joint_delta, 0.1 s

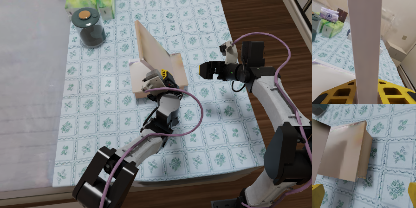R joints -5 104 83 -27 -32 4, 485 -186 181, 61 47 -63, 22 -87 -43, 94. L joints -39 102 56 46 -41 -30, 449 10 237, 100 4 -1, 4 -87 49, 14. Camera 15 55 874, 45 -2 -89, -10 -99 -2

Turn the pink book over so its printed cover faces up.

R500500500500500500501 L497509519496491879486
